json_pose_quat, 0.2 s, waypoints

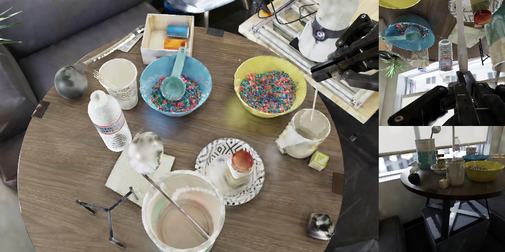R 541 185 294, 52 -52 -67, 71 70 1, 8. Camera 892 263 679, -32 -34 -89, -73 68 0
{"arm": {"position": [0.541, 0.185, 0.294], "rotation": [0.373, 0.354, 0.844, -0.153], "gripper": 0.008}}

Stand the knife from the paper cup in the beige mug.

{"arm": {"position": [0.530, 0.195, 0.288], "rotation": [0.369, 0.356, 0.844, -0.158], "gripper": 0.000}}
